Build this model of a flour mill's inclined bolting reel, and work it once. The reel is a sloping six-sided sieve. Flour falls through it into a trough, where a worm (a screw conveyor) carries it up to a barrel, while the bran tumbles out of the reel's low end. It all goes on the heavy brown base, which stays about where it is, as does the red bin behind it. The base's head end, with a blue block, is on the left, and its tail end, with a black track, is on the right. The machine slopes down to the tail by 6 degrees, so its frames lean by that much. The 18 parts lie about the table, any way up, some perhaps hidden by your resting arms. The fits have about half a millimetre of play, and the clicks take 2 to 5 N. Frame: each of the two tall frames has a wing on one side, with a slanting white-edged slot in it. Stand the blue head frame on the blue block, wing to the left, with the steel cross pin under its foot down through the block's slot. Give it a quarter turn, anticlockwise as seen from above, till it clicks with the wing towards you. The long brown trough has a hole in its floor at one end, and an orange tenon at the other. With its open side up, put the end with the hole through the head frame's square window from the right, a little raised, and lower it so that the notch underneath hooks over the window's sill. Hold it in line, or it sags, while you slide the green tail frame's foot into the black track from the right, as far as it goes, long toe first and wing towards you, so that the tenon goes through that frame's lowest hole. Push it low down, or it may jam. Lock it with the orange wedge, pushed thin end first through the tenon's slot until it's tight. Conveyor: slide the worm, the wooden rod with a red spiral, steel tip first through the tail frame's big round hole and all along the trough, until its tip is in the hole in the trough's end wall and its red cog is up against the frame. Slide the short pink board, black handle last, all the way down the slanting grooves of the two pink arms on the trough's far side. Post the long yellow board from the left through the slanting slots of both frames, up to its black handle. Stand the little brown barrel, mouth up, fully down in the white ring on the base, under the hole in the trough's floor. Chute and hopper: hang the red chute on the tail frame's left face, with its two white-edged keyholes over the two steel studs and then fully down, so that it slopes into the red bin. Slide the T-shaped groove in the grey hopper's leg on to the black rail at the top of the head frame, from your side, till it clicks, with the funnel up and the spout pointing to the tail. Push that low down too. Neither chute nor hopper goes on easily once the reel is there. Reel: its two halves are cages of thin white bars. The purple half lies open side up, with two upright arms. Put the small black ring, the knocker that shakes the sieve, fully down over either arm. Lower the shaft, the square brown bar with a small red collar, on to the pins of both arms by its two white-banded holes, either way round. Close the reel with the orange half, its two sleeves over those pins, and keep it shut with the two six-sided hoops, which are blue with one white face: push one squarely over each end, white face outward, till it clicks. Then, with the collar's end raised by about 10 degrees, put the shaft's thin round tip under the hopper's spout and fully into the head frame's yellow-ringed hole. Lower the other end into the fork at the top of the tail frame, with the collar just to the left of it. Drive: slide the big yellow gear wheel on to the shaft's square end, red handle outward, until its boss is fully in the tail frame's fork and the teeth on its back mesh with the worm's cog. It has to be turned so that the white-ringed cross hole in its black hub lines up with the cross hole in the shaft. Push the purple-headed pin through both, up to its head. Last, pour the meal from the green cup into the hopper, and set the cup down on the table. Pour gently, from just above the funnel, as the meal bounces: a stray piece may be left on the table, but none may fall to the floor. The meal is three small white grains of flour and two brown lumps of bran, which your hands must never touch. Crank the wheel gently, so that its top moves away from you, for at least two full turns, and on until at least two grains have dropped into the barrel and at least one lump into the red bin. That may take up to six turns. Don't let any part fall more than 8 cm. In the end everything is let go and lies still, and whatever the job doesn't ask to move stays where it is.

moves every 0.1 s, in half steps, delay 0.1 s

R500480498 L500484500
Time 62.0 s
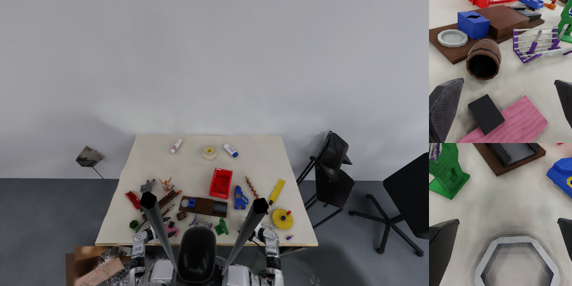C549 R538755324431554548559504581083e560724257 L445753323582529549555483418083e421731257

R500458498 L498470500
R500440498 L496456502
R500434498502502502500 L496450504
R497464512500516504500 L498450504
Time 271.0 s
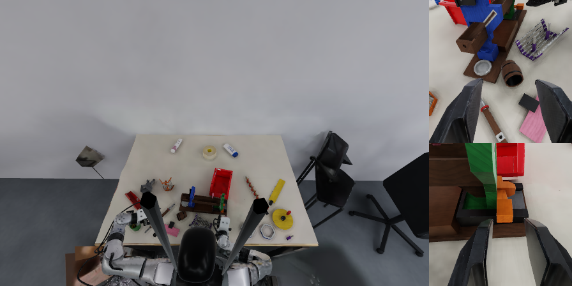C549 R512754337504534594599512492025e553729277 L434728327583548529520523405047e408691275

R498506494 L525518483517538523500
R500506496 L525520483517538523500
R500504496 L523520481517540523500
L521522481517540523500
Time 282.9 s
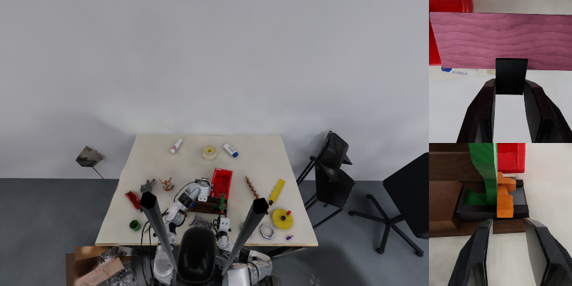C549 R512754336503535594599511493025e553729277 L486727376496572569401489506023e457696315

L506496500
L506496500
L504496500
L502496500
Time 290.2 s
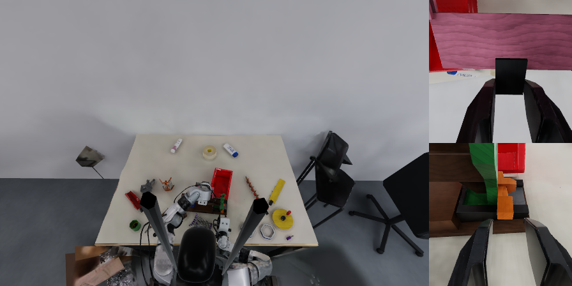C549 R512754336503535594599511493025e553729277 L486729372497571570401487508023e454701315

L498504498500498498490
L498506496
L498510492
L495516490
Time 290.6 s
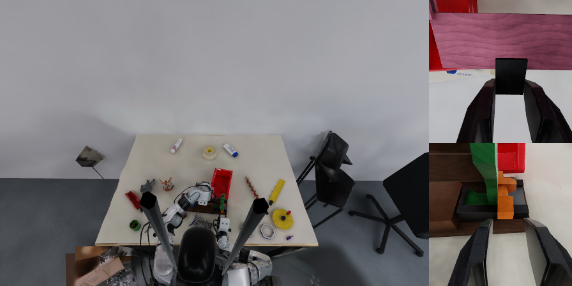C549 R512754336503535594599511493025e553729277 L486729372497570571401487508023e453701314

L495516490
L495516488
L495510490
L496508492
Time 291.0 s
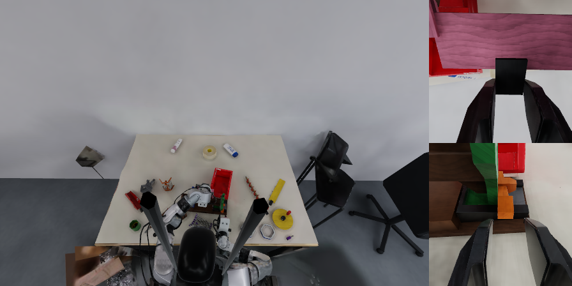C549 R512754336503535594599511493025e553729277 L486732369496571570401486509023e452703314

L496506494
L498506494
L498506494
L498508494
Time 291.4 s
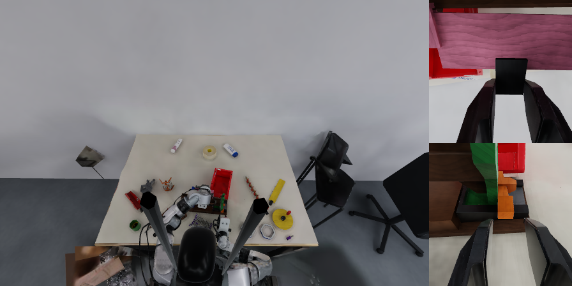C549 R512754336503535594599511493025e553729277 L486732369496571571401487508023e451705314

L496508494
L498508496
L498506496
L498506498
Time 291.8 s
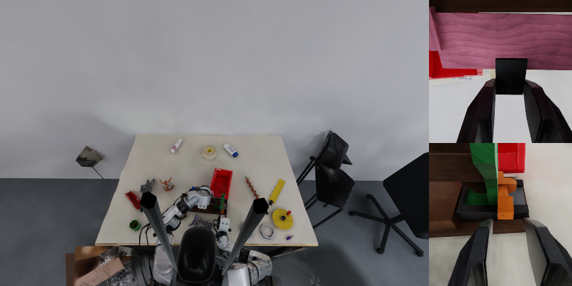C549 R512754336503535594599511493025e553729277 L486732368496571571401487508023e451705314

L498506498
L498506498
L498504498
L498504498
hold
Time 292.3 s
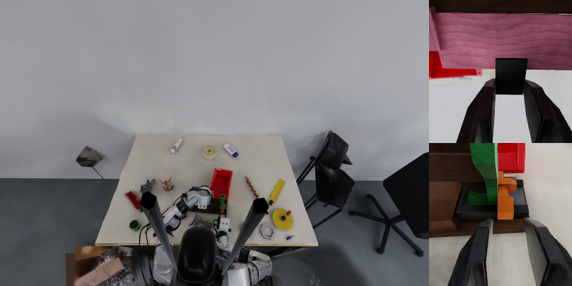C549 R512754336503535594599511493025e553729277 L486732368496571570401488507023e450706314

hold
L500502500
L498500500502500500490
L498500500502500500514
L500498502502500500510
L500500502500500502508
L500492504
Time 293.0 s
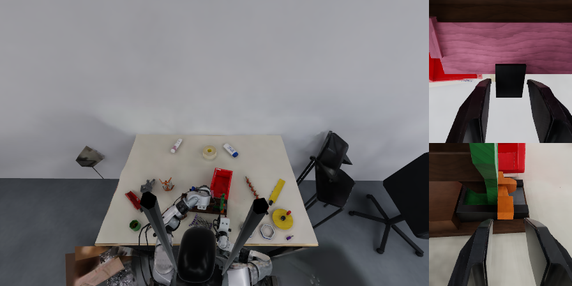C549 R512754336503535594599511493025e553729277 L485734368496572570401487508033e450706313

L502488504
L502486506
L502488506
L502492504
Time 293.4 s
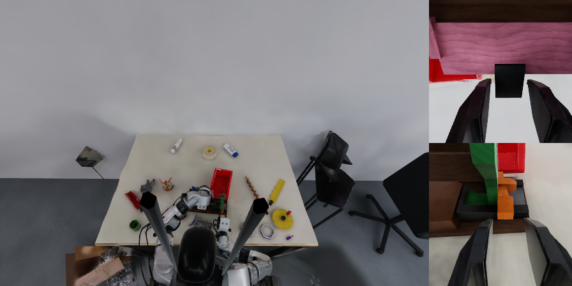C549 R512754336503535594599511493025e553729277 L485733368496571570401487508033e450706314

L500496502
hold
hold
hold
R514500493495492486514 L501488490
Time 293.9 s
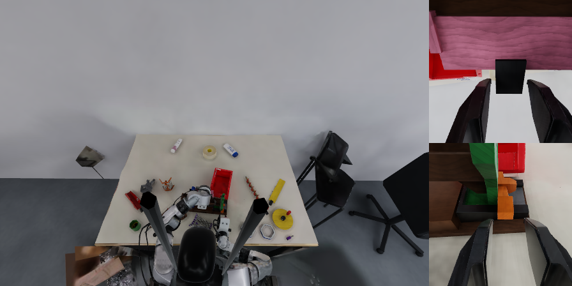C549 R512754336503535594599511493025e554728277 L485733368497571570401488508033e450705314

R527500485491486472514 L501478480500500498500
R533500478486480465508 L503470472
R527500477484480465500 L502470470
R529502478482478465500 L501482478
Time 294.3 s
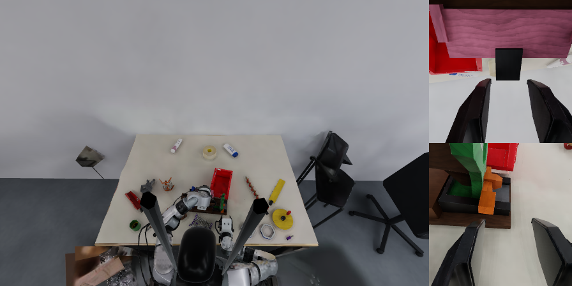C549 R518754334503540592600492501038e559722277 L486728365496570571401487507033e449705314

R529504478482478463500 L501494488
R531506478482478463500 L498500496e488484501
R531506478482478465500 Le486480503
R535508482480478465500 L500506496
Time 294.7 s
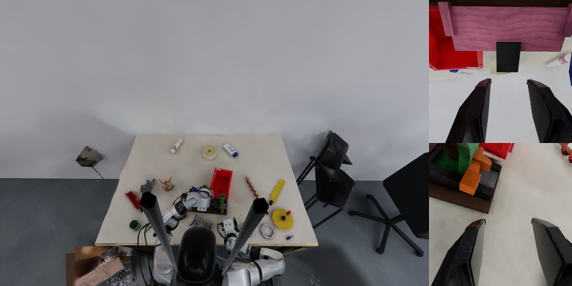C549 R524754330501548588594471515038e564712277 L485726364496570572401487506033e449704314

R537508486478478465500 L504510494
R542512492476478465500 L500504498
R548516496474480465500
R559516515471482471500 Le492482500
